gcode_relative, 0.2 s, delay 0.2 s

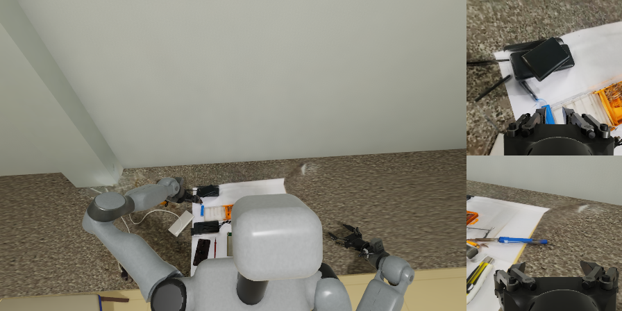R 300 -461 161, 77 28 -58, 36 -93 3, 89. L 540 217 78, 24 -39 -89, -32 -90 31, 28. Camera -130 33 1248, 65 -2 -76, -6 -100 -3

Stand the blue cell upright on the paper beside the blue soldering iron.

T2 G91 G1 X-4.1 Y1.8 Z-13.9 A-0.8 B1.8 C5.1 S26.8
